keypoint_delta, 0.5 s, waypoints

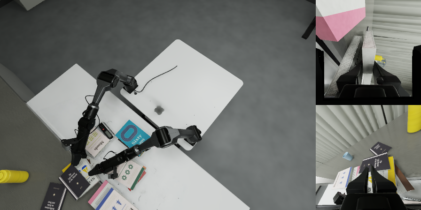R -431 946 73, -30 41 -86, -68 54 49, 4. L -364 1032 27, -90 16 -41, -12 -99 -12, 22. Camera 1181, 0 92 39, 100 0 0

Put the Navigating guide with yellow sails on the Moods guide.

R491522480514525509517517504 L504497496503519499497476494
